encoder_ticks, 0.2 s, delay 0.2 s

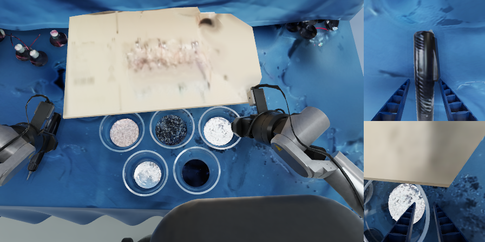R joints -18 -45 32 -104 141 -58 123, 388 -167 53, 38 29 -88, 17 -96 -24, 31. L joints -29 71 -55 -86 -130 -43 -107, 377 451 27, 33 15 -93, -30 -92 -26, 53. Camera 144 21 899, 30 -1 -96, -4 -100 0
1838,1538,2408,863,3650,1382,3443,31,1720,2857,1421,1066,571,1560,835,53

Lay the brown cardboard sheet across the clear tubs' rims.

1841,1535,2407,853,3651,1379,3447,32,1725,2867,1422,1047,567,1554,825,54
